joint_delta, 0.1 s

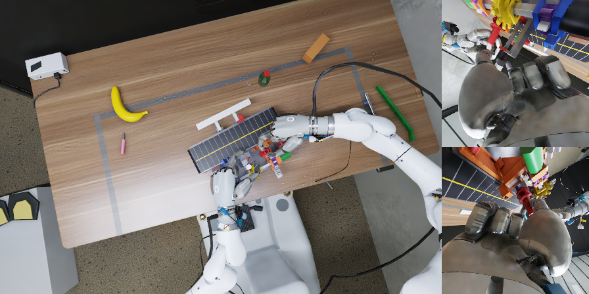R joints -15 -62 -62 -88 16 39 29, 447 -69 172, -39 55 -73, -83 -55 3, 14, tips -58 -152 227, -57 -173 227, -28 -145 132, -7 -147 129, 13 -153 122. L joints 65 46 43 -141 5 34 38, 433 -10 207, 38 -78 -50, 90 44 0, 44, tips -71 141 219, -71 196 220, -33 152 123, -12 154 120, 8 159 113. Camera 404 98 1133, 10 -3 -99, -28 -96 0

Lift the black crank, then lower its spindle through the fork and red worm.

R500500500500500500500486t500500500i500500500 L492495504507501498495457t506512497i506486498m500500500
